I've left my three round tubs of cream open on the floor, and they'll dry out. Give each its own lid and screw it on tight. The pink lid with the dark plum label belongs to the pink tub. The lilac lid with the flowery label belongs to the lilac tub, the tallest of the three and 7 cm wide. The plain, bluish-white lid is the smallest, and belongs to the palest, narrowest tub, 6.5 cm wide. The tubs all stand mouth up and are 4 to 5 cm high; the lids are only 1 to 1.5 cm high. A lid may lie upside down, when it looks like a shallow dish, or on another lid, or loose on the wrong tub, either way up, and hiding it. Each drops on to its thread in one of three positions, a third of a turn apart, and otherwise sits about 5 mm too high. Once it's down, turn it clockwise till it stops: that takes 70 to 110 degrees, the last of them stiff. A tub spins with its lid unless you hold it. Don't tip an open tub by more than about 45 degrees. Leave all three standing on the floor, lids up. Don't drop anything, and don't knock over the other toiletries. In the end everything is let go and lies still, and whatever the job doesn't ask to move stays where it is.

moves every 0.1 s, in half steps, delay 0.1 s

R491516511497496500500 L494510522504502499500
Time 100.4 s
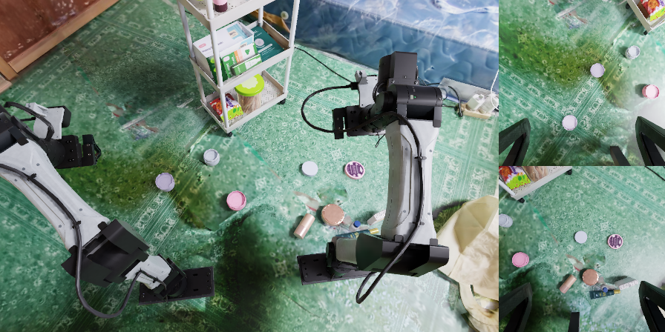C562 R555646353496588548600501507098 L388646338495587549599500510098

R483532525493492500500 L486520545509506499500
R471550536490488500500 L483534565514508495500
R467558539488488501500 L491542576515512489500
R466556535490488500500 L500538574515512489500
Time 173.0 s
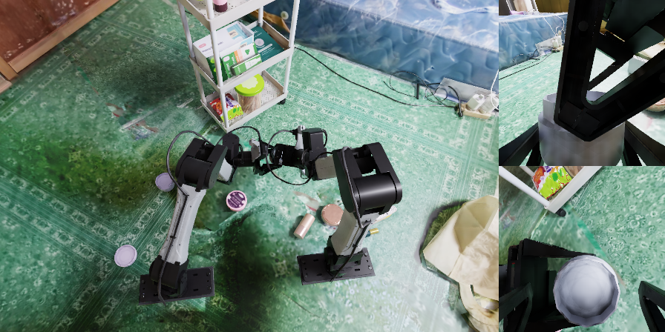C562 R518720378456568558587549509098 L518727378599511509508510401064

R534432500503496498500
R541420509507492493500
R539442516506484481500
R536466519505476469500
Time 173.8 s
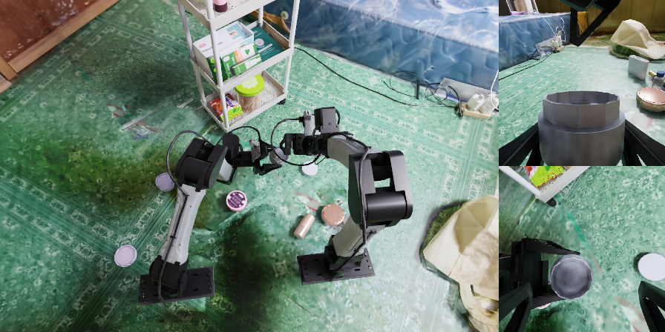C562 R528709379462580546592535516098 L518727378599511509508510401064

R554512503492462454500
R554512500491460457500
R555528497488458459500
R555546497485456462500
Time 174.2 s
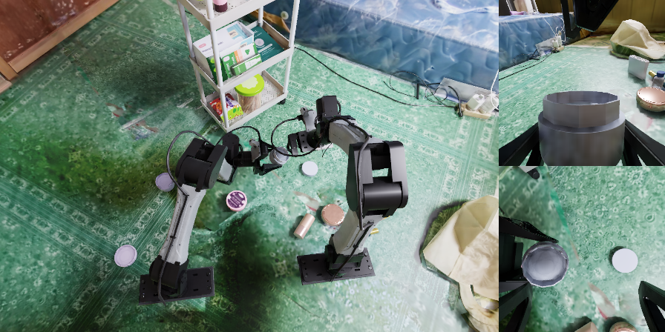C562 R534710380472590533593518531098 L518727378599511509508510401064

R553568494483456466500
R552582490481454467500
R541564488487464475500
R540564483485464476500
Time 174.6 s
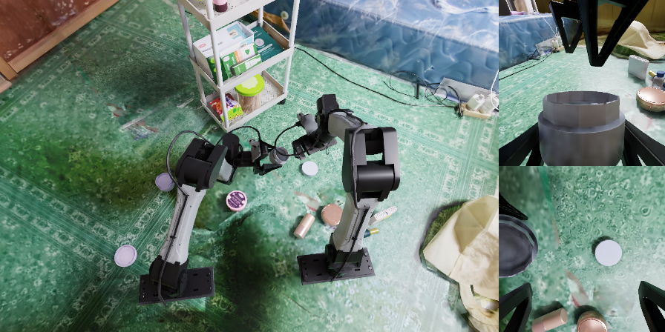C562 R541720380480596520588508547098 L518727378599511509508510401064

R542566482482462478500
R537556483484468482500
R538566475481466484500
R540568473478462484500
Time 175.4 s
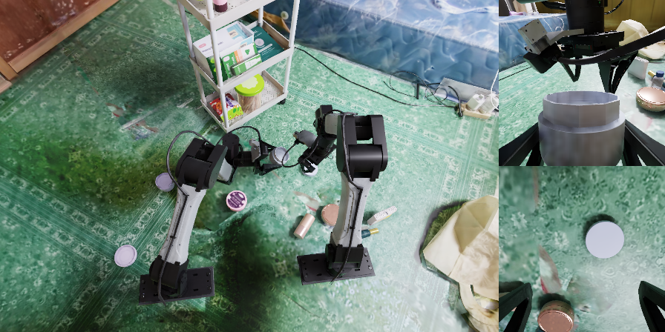C562 R548739377490600500570506571098 L518727378599511509507510401064

R530554473483472490500
R527544486487474492500
R521538505494482492500
R514532512499488491500
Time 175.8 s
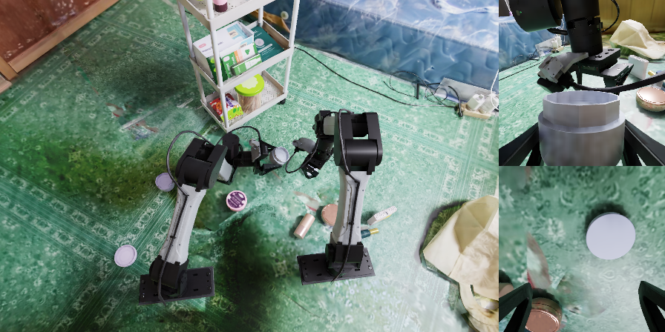C562 R551747375494600493561509579098 L518727378599511509507510401064

R510520507500494493500
R507516510501496494500
R503516508501496494500
R503518508501496494500
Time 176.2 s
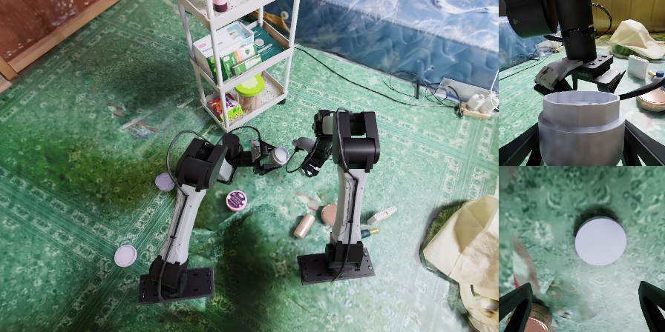C562 R552749379496600496560506580098 L518727378599511509507510401064

R502518503
R502516496496498495500
R500516497
R497516500499498496500
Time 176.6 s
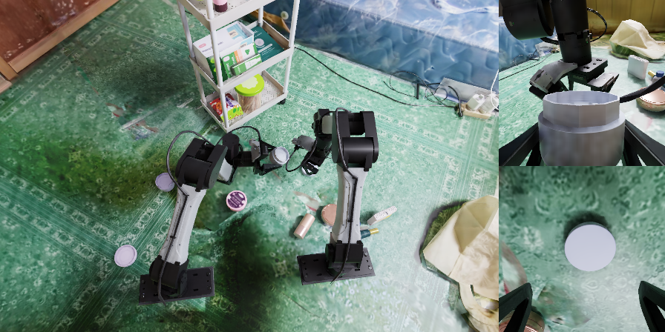C562 R553750382497600498560503580098 L518727378599511509507510401064

R497518502
R496516495
R499516491495500496500
R499514488495500496500
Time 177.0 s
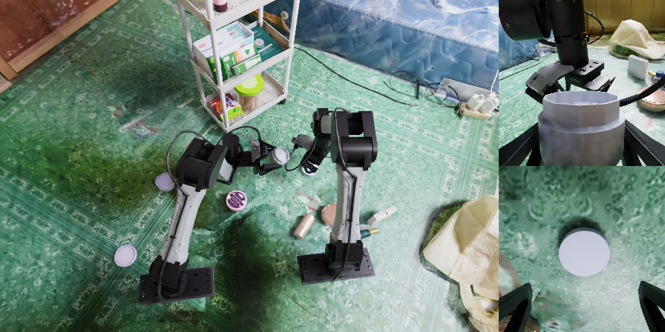C562 R552751384498600500559501580098 L518727378599511509507510401064

R499512488
R499510488495498496500
R499510488495498496500
R499510488
R498512487495498496500
R498512487495498496500
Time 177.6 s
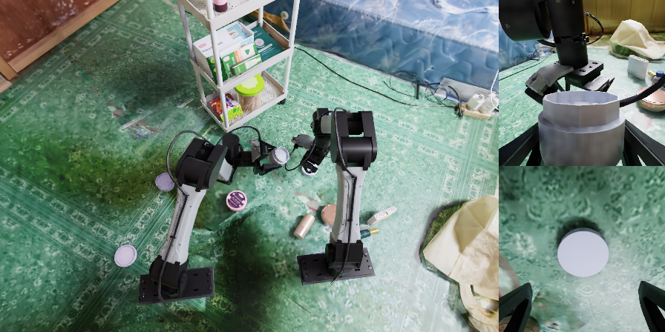C562 R552751384498600500560501580098 L518727378599511509507510401064

R498510487
R499508488
R501508487
R499508488
R499508488
R499508488
R499508488
R499508488
R499508488
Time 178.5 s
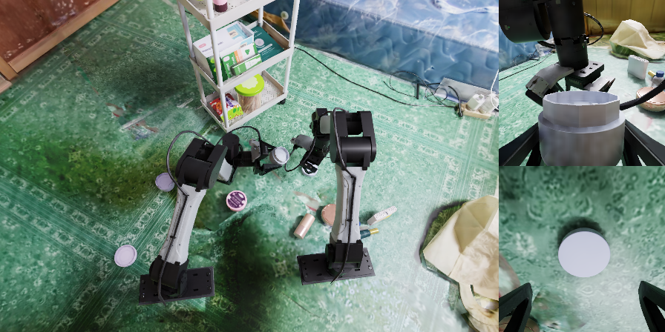C562 R552752384499600500559501581098 L518727378599511509507510401064

R502508489
R500506490
R501504492
R501504492
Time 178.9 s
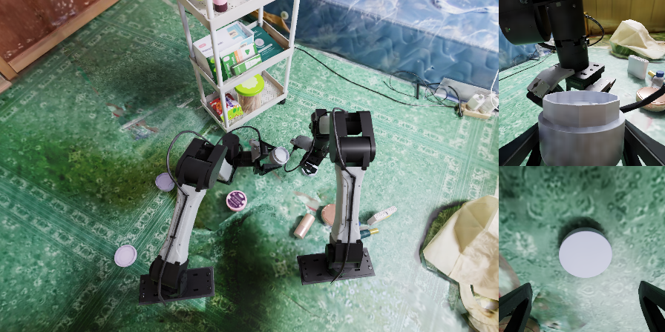C562 R552752383500600499559501581098 L518727378599511509507510401064

R501504492
R501504492
R501504492
R501504492
R499514496
R497524500
R495538506
R492540516
R492526523
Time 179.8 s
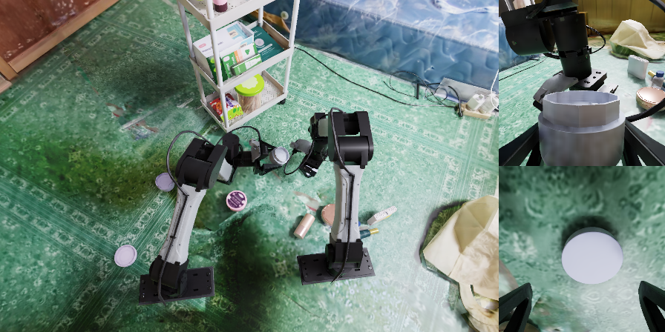C562 R552758381500600496559504581098 L518727378599511509507510401064

R494518526507500500500
R497514527507500500500
R498514524507500500500
R497510520
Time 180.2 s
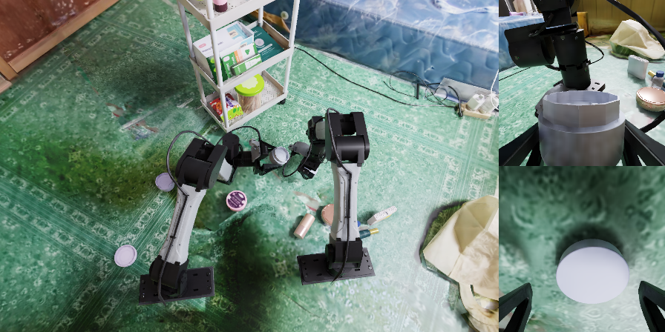C562 R551763382500600496559503581098 L518727378599511509507510401064

R497506520
R498506518
R498510518
R498508518
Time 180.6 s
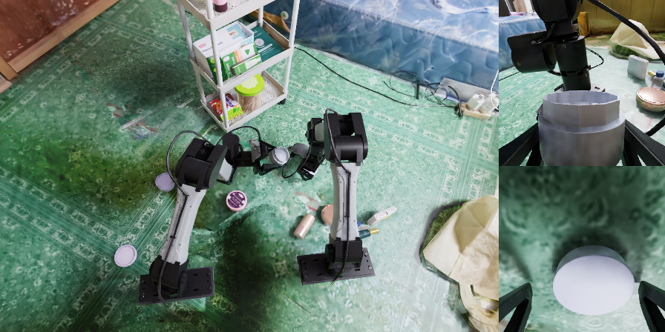C562 R551765383500600496559503581098 L518727378599511509507510401064

R499504516
R499500516
R499500513
R498500511
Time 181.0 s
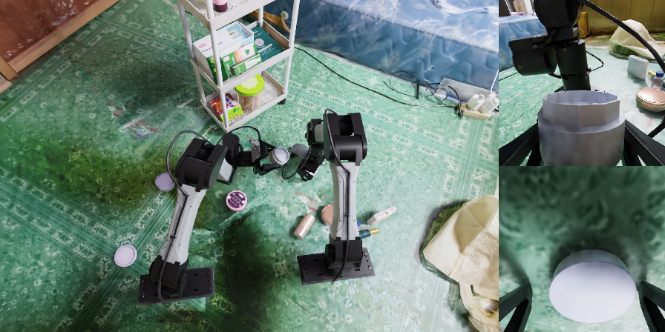C562 R551767383500600497559502581098 L518727378599511509507510401064

R497498510
R497498510
R499498508
R499498508
R499498508
R499498508
R499498508
R499498508
R497498507
R499498508
R497498507
R499498506
R500498507
R499498506
R499498506
R499498506
R499498506
R499498506
R499498506
R499498506
R499498506
hold
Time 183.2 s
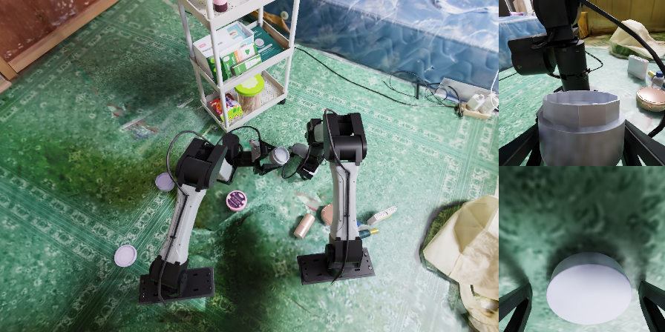C562 R551767384500600498559501581098 L518727378599510509507510401064

hold
hold
hold
R500500500497500500460
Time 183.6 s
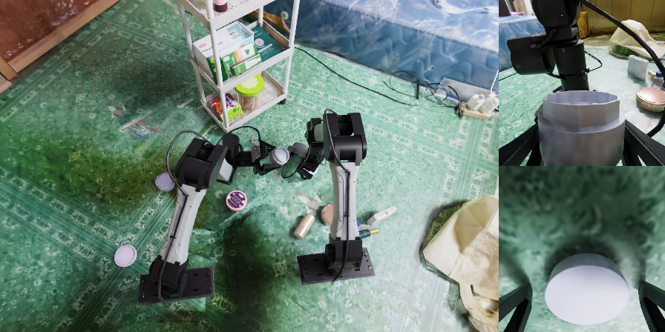C562 R551766384500600499559501581098 L518727378599510509507510401064

R500500500497500500460
R500500500498500501460
R501500494498500501460
R501500494497500500460
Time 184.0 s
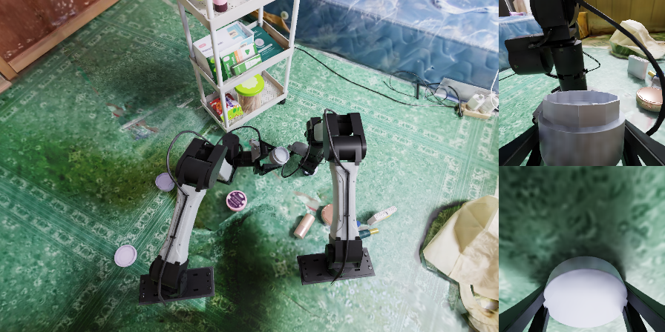C562 R551766385500600499559501581064 L518727378599510509507510401064

R501500494497500500460
R501474494
R501446494
R500402500
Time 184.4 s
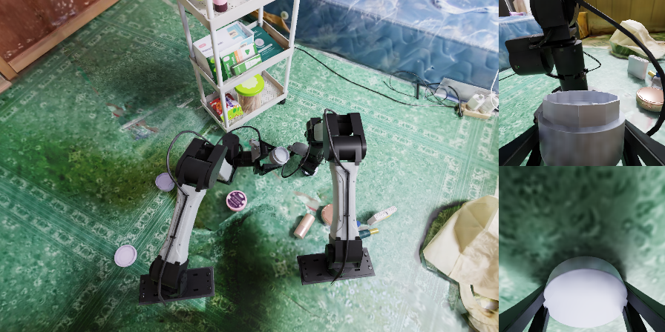C562 R551766384500600497559503581064 L518727378599510509507510401064

R501358514507500500490
R494332526515492504490
R486332522516484508490
R477346506511470515490
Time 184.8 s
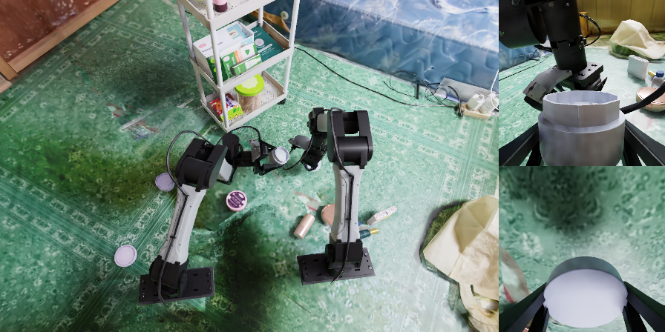C562 R551749383500600495558504581064 L518727378599510509507510401064

R467356499511458522490
R459358498516452525490
R455356496518448529490
R453382492519446530490
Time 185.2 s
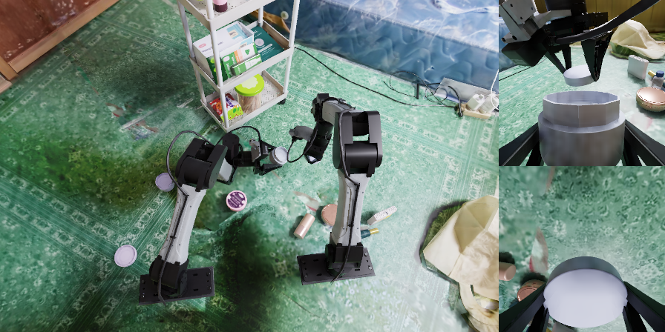C562 R547729380493600494544508589064 L518727378599510509507510401064

R452412488521444529490
R452442481519444530490
R451460466514444529490
R453470460514446529490
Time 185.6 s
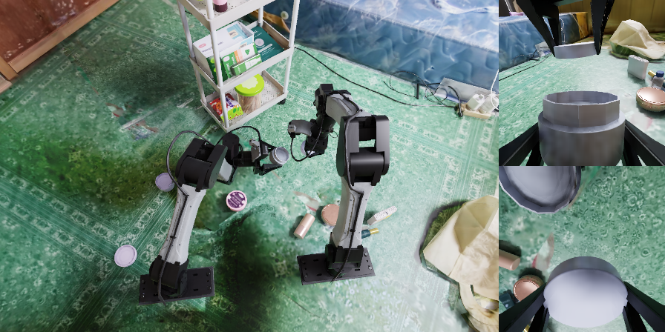C562 R542718380482598499520504598064 L518727378599510509507510401064

R452472458517446530490
R453468460519446530490
R451466464522446531490
R452466461524446530490
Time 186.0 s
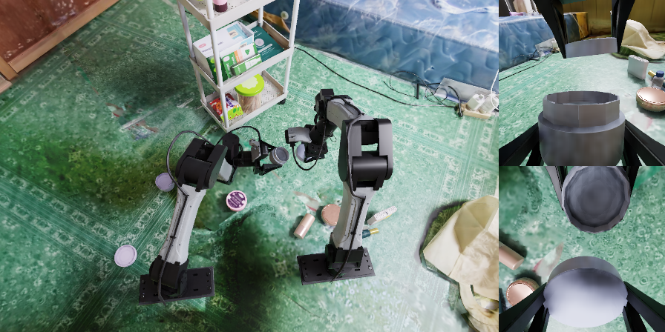C562 R537717374471596498496501600064 L518727378599510509507510401064

R452468461525446531490
R453468460527448530490
R453468460527448530490
R458472473526456526490
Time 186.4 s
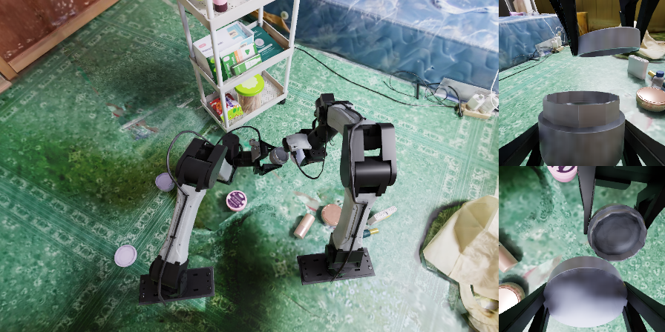C562 R531715370460591499473489596064 L518727378599510509507510401064

R463474490525466521490
R471480508522478514490
R476484515517484510490
R483486510512490506490
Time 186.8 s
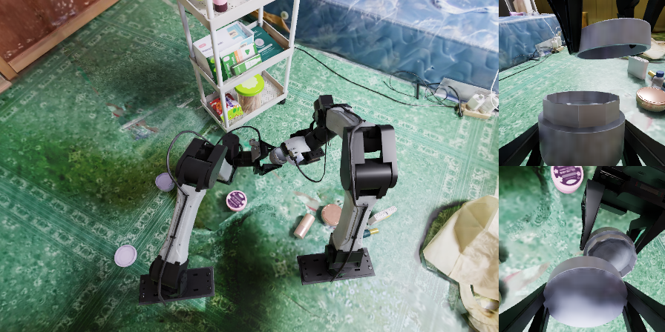C562 R527714371453588502461477589064 L518727378599510509507510401064

R485488516511494505490
R485490521511494505490
R486490522511496505490
R488494518508496504490
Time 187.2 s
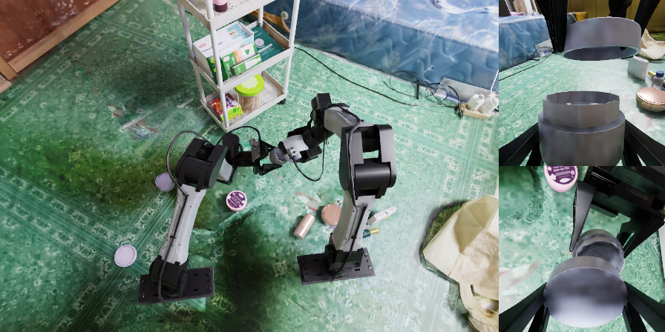C562 R525714374453588506459472587064 L518727378599510509507510401064

R491494511505496504490
R491494511505498504490
R491494514505498504490
R490496517505498504490
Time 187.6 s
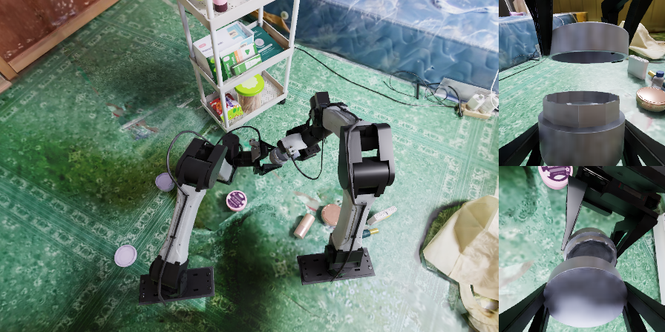C562 R525714376453588508458470586064 L518727378599510509507510401064

R492496513
R495494506
R495492504
R495492504
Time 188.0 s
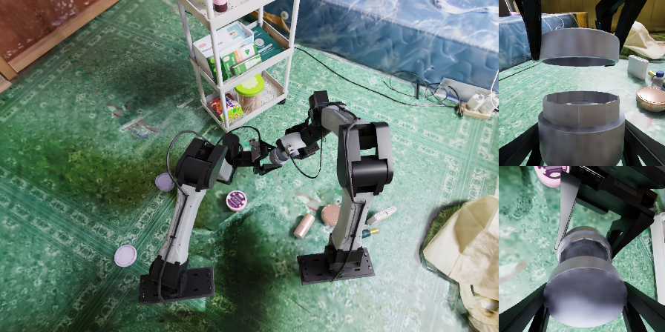C562 R524714378453588508458469585064 L518727378599510509507510401064

R495492504
R494492502
R496492501
R496492501
R496492501
R496492501
R496492501
R496492501
R496492501
R496494501
R496494501
R498494501
R498496501
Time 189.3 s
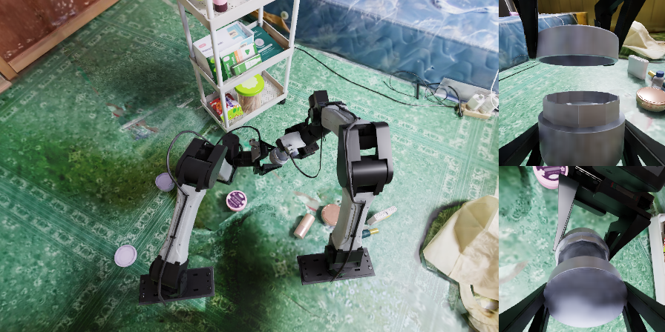C562 R524714378452587509458468585064 L518727378599510509507510401064

R500496500
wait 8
R496502488494498499490
R494506475489498498490
R489512481492496499490
R485516489494494499490
R483520497497494500490
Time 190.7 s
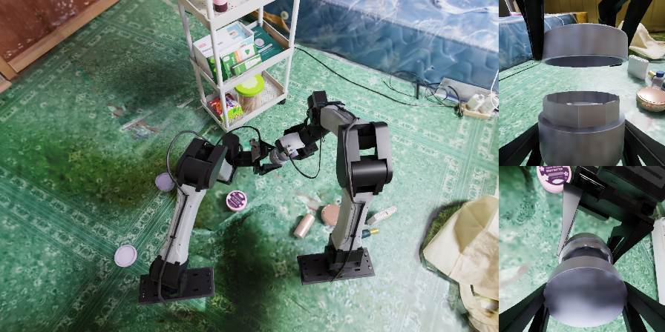C562 R522714376451587506457470585064 L518727378599510509507511401064

R484524502499494498490
R487528502
R490530503
R491528504499498498490
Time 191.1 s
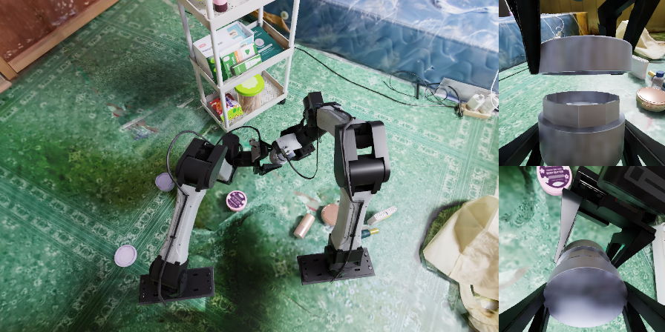C562 R520715376451587505455470584064 L518727378599510509507511401064

R494528505
R492530503497498500490
R493534500
R492534499496496498490
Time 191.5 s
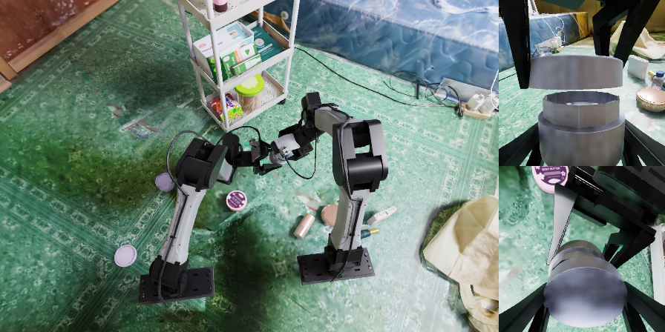C562 R519717378451587507454468583064 L518727378599510509507511401064

R490532497
R490528497
R489532495494496499490
R489532495494496499490 L504500495
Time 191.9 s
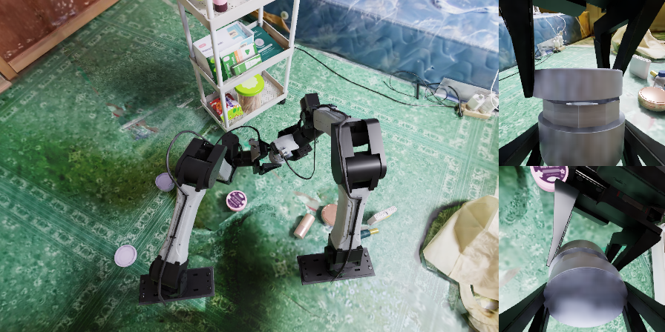C562 R518719378451587507454468583064 L517727379599511510509511401064

R489530495 L504500492
R490522497 L504500492
R496516498 L504500495
R496516498 L504500495
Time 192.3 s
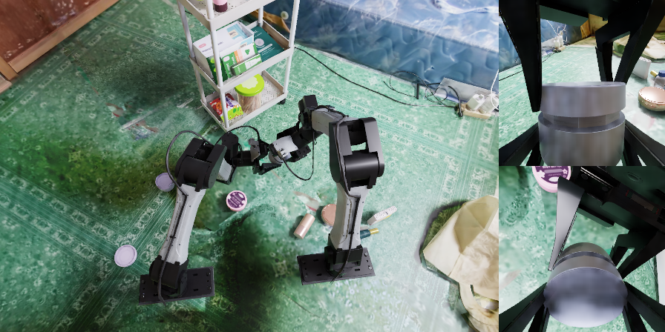C562 R518721378451587505453469583064 L517727379599511510509511401064

R496516498 L504500495
R496516498 L505500494
R496516498 L504500495
R496514498 L504500495
R495514496 L504500492
R496512495 L504498492
R496512495 L503498490
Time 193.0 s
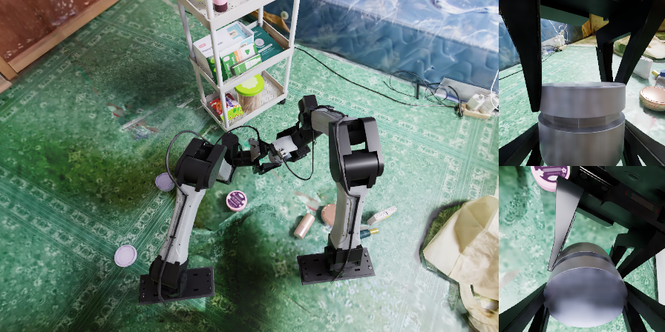C562 R518721379451587505453469583064 L517727379599511511510510401064

R496512495 L505498489
R496512495 L506498491
R495512494484522502490 L505498489502506499490
R497512492472544503490 L505498489502506499490
R497512492461564504490 L505498489502506499490
R497512492454574504490 L505498489502506499490
R496512491449578505490 L505498489502506499490
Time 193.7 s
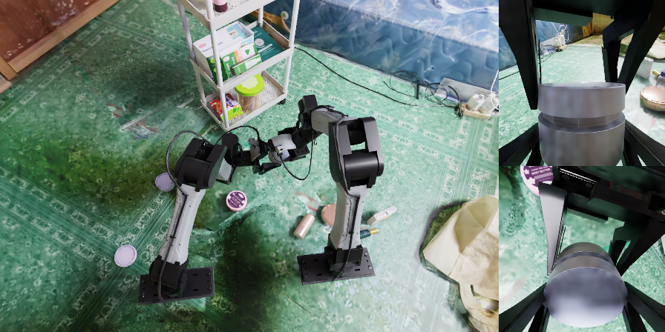C562 R518721379451587506470477592064 L517727379599511511510510401064

R496512491449582505490 L505498489502506499490
R496512491447584506490 L505498489502506499490
R497512490447584506490 L503498490
R497512490447584506490 L504498492
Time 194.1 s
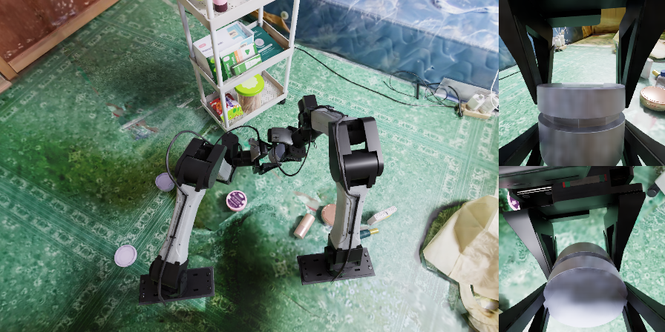C562 R517721379451587506507497600064 L517727379599511511510510401064

R497510490447584506490 L504498492
R497510490447584506490 L504498492
R499508491449584505490 L504498495
R500504493450584506490 L504500495
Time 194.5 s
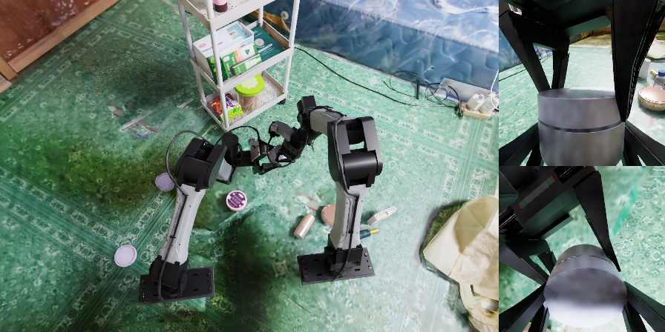C562 R517722378451587505544520587064 L517727378599511509508511401064

R500504493450584506490 L503500498
R500504493450586506490 L503500498
R500502493450586506490 L503500498
R500502493449586508490 L503500498
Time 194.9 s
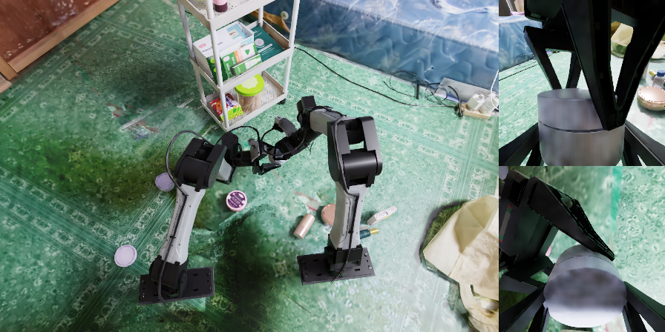C562 R517722378451587505572538558064 L517727378599511509508511401064

R500502493450586506490 L503500498
R500502493450586506490 L503500498
R500502493449586508490 L503500498
R500502493449586508490 L504500499
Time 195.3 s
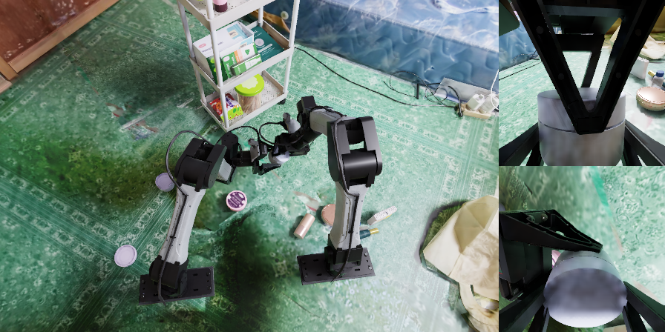C562 R517722378451587504586547517064 L517727378599511509508510401064

R498500494449588508490 L504500499
R498500494449588508490
R498500494447590509490
R496500495447590509490
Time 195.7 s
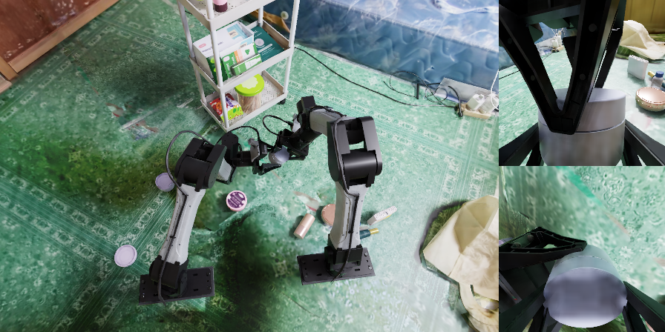C562 R517722378452588504584548474064 L517727378599511509508509401064

R495500494447592509490
R496498495447592509490 L504498499
R500500500500500500490 L504498502506500501490
R500500500500500500490 L504498502507498500490
